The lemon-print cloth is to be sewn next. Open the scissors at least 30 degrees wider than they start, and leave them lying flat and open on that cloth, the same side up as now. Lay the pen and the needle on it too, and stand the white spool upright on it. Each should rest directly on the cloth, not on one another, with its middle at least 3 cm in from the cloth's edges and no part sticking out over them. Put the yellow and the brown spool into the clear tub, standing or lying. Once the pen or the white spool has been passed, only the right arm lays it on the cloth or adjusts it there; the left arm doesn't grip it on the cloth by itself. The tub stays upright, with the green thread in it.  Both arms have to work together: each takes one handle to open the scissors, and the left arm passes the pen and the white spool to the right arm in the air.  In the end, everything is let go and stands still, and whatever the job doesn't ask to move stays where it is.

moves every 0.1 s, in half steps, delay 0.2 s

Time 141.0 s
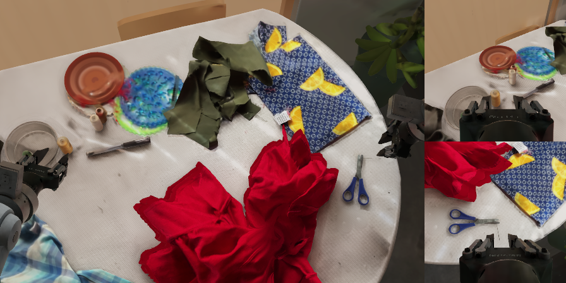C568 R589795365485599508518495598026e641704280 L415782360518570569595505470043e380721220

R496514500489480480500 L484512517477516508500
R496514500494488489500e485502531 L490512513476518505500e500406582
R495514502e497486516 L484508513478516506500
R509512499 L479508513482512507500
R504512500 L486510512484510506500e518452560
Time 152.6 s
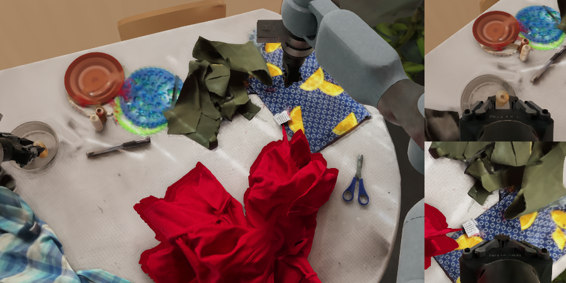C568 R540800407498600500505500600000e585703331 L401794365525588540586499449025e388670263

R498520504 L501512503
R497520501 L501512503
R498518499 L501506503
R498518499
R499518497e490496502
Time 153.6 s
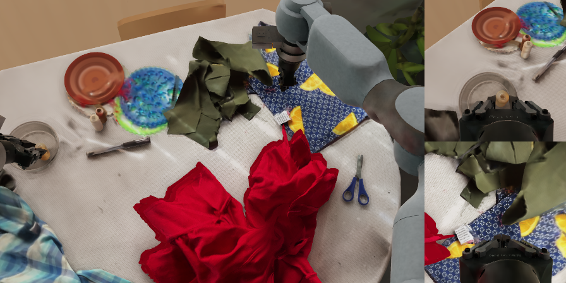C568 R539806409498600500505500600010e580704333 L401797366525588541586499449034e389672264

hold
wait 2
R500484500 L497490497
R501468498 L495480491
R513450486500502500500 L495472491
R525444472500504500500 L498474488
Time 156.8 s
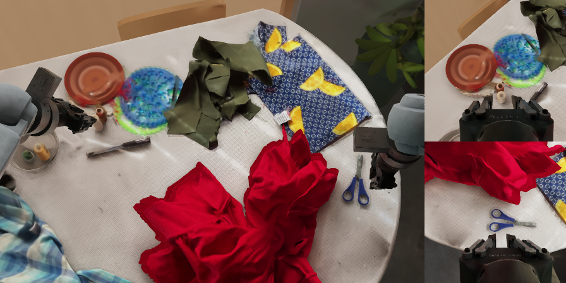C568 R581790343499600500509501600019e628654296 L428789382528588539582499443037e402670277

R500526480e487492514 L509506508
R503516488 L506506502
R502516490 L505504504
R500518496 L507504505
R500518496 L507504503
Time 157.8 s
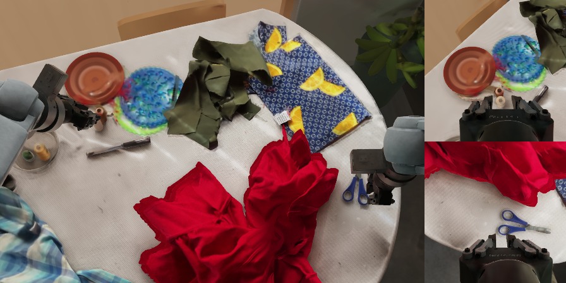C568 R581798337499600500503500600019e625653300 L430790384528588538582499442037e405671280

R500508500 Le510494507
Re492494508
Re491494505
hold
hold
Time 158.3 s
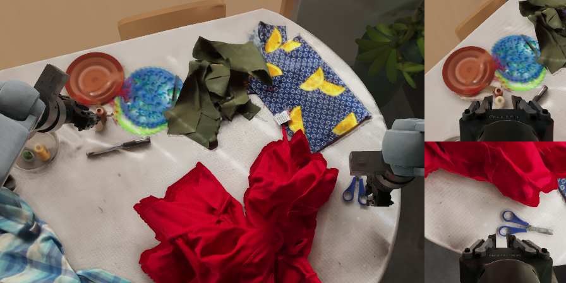C568 R581799337499600500503500600019e624654301 L431790384528588538582499442037e406670281

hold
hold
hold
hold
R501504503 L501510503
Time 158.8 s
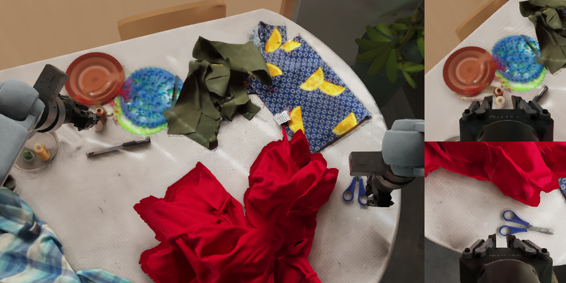C568 R581800337499600500503500600019e624654302 L431790384528588538582499442037e406671281

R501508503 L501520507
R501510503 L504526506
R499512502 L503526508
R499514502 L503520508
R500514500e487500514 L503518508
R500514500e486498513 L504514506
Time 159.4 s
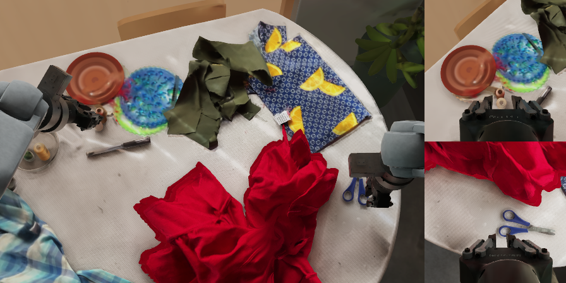C568 R582802337499600500503500600019e623655303 L431794386528588538582499442037e408674283

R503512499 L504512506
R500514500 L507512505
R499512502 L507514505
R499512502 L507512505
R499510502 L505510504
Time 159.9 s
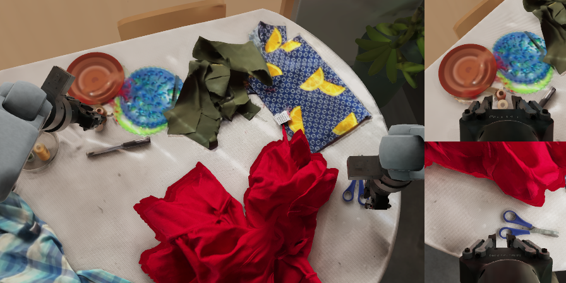C568 R582806337499600500502500600019e621656306 L432798387528588538582499442037e409677284

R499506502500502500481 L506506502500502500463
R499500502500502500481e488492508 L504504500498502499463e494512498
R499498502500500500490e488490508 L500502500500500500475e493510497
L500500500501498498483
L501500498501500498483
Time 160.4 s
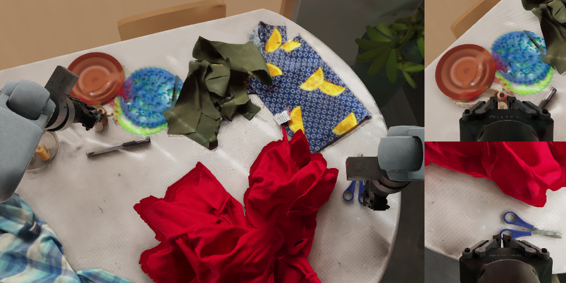C568 R582807337499600500503500600005e620656307 L433799388528588538581499441018e410679285

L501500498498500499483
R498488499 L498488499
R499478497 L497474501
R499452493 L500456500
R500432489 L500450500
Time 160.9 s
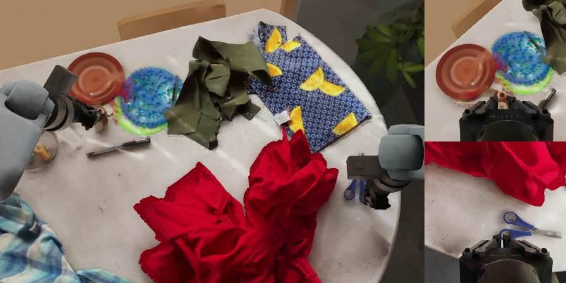C568 R582806338499600500503500600005e620654306 L433798388528588537581499442018e409678284

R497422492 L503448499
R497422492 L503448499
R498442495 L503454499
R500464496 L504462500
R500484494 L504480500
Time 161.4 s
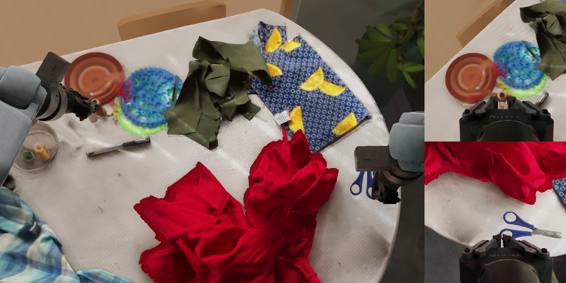C568 R582789336499600500503500600005e621644298 L432785388528588538581499442018e408670282

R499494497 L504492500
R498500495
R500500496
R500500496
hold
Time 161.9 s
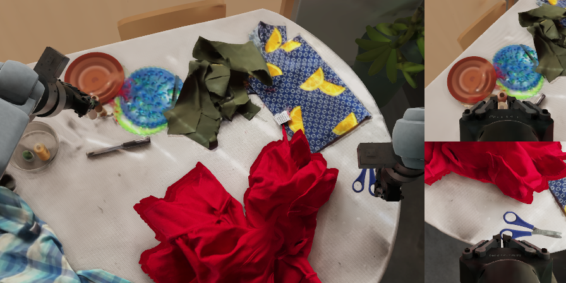C568 R582786336499600500503500600005e621641295 L432782388528588537581499442018e407668281

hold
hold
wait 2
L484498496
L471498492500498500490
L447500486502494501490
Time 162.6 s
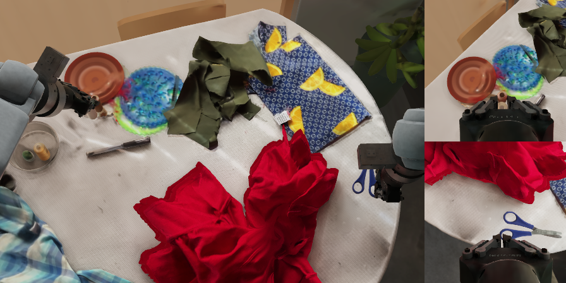C568 R582786335499600500503500600005e621641295 L432782387529588537581498442018e406668280

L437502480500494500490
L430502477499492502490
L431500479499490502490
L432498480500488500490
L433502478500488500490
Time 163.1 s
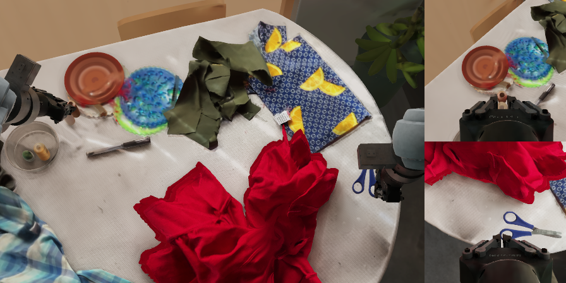C568 R582786336499600500503500600005e621641295 L417781383526588540585499448018e400667275

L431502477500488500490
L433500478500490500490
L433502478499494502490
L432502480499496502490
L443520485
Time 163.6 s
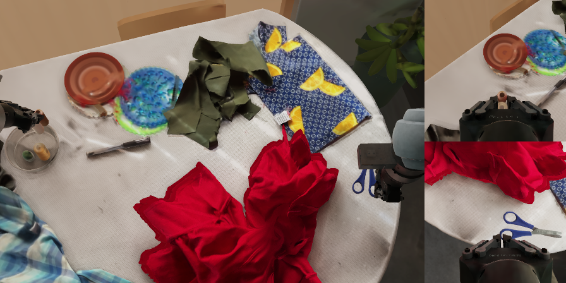C568 R582786336499600500503500600005e621641295 L401781378523588542589498455018e395667270

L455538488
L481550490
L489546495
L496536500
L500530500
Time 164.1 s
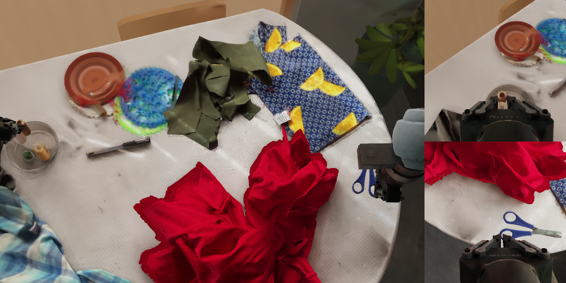C568 R582786336499600500503500600005e621641295 L391788375522588542590499457018e393671269

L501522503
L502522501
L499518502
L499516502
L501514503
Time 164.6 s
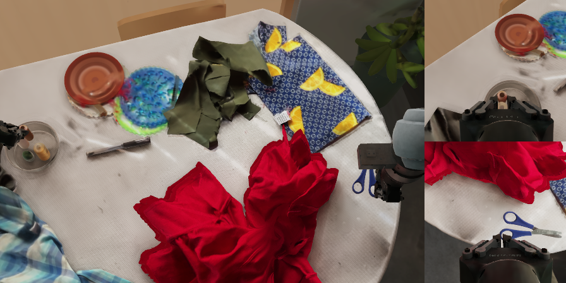C568 R582786336499600500503500600005e621641295 L391794375521588542590499457018e393675270

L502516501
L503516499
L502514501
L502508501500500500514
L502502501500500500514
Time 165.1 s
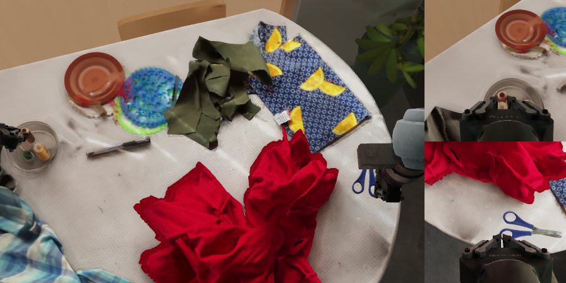C568 R582786336499600500503500600005e621641295 L391797375521588542590499457018e394677271

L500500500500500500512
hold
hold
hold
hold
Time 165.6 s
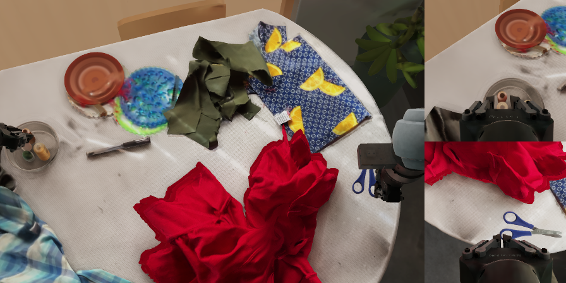C568 R582786336499600500503500600005e621640295 L391798375521588542590499457030e393677270

R490490502 L498488495
R482478506 L495474487
R472464510499496502496 L496454479
R469458513498494504496 L501444472
R463460517500492504496 L532452481504504502500
R459464520501490503496 L557468489505506504500
R455472520500490504496 L577478487507512505500
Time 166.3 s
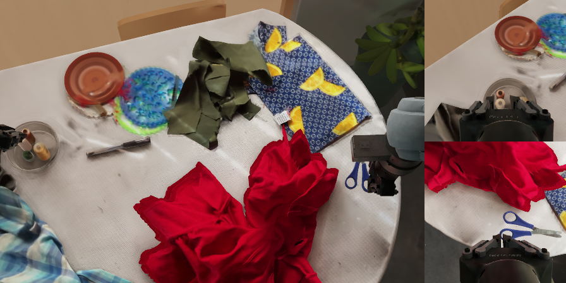C568 R575778337497600498499501600005e618637295 L391786372520588544590501457030e390669265

R453478519500490504496 L576474491512516507500
R454486517498490504496 L574478490517518511500e483482469
R448490519498490504496 L577480487519520512500e483488469
R448496519498490504496 L582482485519522510500
R448500519498490504496 L579482488519524512500
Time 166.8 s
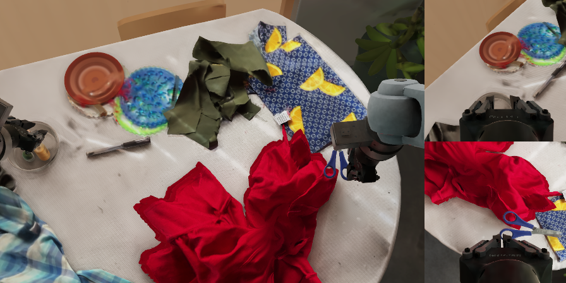C568 R562773342493600498490502600005e613634299 L408780371518583552583515447030e388661259

R448502519498490504496e455494535 L579486483519522512500
R448500519498490504496e453494534 L575490482521522513500
R452500521499490502496 L575494477519522512500
R450502520498490504496 L575494477518522514500
R448502519498490504496 L574494479520522515500e494510498
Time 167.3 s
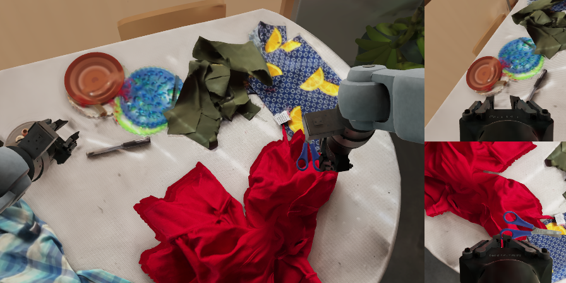C568 R550772346490599496482502598005e604634306 L425775369519575563570535438030e387659256

R448502519498492504496 L577498476519522512500e494516500
R448502519498490504496 L576500475519520512500
R448502519498490504496 L577496478521522513500
R448500519498490504496 L577500476519522512500
R448500519498490504496 L574504475518520514500
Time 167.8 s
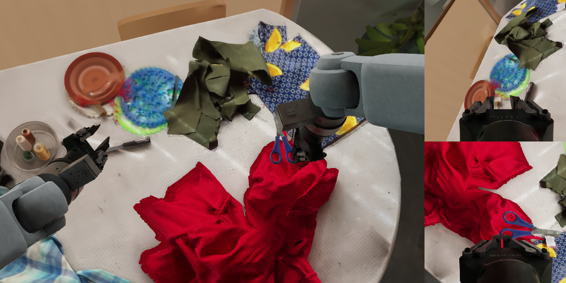C568 R535772351487599494472503596005e595636313 L444772366523563574549558436030e387660257

R448502519498490504496 L576500475518522514500
R447502519498492504496e474522526 L574502475518522514500e509522521
R446502520498492504496e476524525 L568502477520520515500e508528523
R448500521500490504496 L572500478519520512500
R448500521500490504496 L571496480519522512500
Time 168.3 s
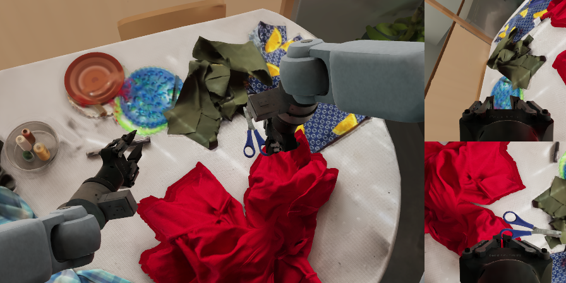C568 R522772355484598491464503593005e587639319 L462771361529552580528576441030e391663264

R448502519498490504496 L562498481520522515500
R454502517498490504496 L551504482519520517500
R458502517498490504496 L544504484520520515500
R466502514498490504496 L533504488520520515500e511518515
R472502514499490502496e490522513 L525506491520520515500e510516513
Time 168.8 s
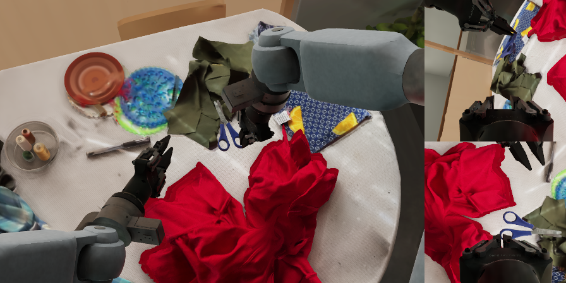C568 R510772358481598489456502590005e580642324 L477768358538541583509587452030e396666271

R478500510499492502496e497520512 L518502494520520515500
R479500509498492506496 L513504495520520515500
R486502507498490504496 L510504496520518515500
R488502508500492504496 L510506496520518515500
R485500505498492504496 L510504496516516513500
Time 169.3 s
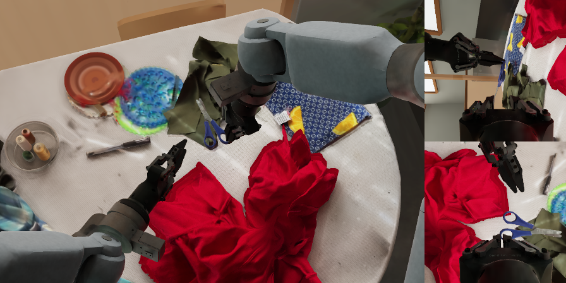C568 R504772361479597486447501585005e576646326 L484768356550530581488595472030e400669275

R488502508499494502496 L507506499512512512500
R488502508 L510502498508508508500
R490502504 L508502497505504504500
R495502502 L505502498e498506499
L501506498
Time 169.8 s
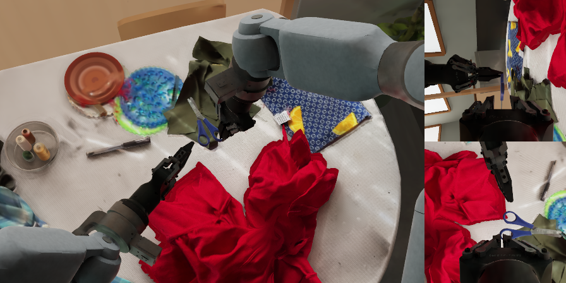C568 R500772362478596485444500583005e574648327 L487767356556526579478596484030e403669278

hold
hold
L504504506
L511510511
L513512514502498501500
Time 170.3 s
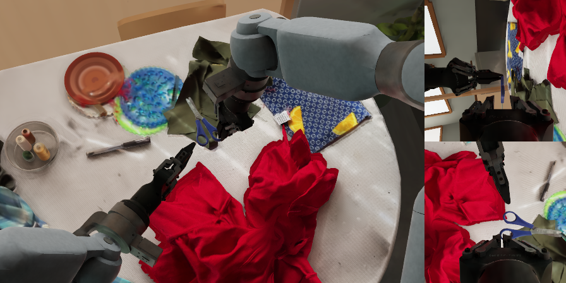C568 R500772362478596484444501583005e574648328 L488768356556526579478596484030e403670278

L511510515
L510508513
L507506514
L508506512
L509504510
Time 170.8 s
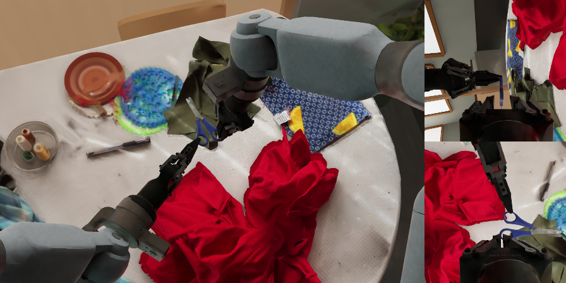C568 R500772362478596484444501583005e574648328 L490770359555525579478596485030e405673281

L509504510
L509504510
L507504509
L506504507
L503504503498500499469e494510498
